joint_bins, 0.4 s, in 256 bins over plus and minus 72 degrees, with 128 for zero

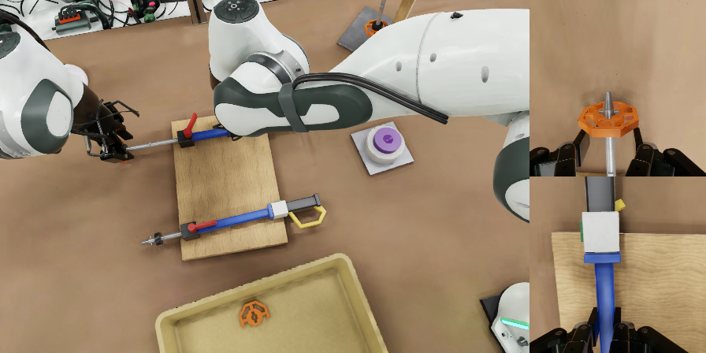R joints 36 54 7 -73 0 131 132, 570 -13 45, -1 11 -99, -100 2 1, 19. L joints -29 34 3 -108 -18 143 -99, 580 236 48, 0 -15 -99, 100 -3 0, 50. Camera 156 3 778, 35 -8 -93, -24 -97 0

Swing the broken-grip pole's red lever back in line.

128 128 128 128 128 128 128 0 143 127 112 129 105 130 148 164
